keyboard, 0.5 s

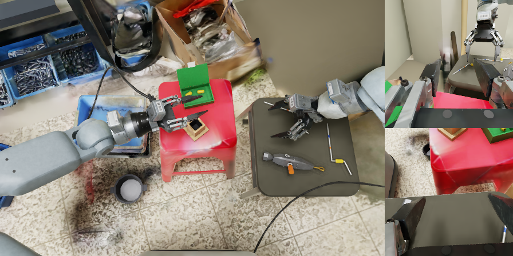R 222 794 273, -66 75 -1, 1 2 100, 84. L 14 715 300, 95 0 32, 32 0 -95, 44. Camera 1285, -1 95 31, 100 1 0

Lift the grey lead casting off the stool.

R> d42 r9 s44 e5 l4
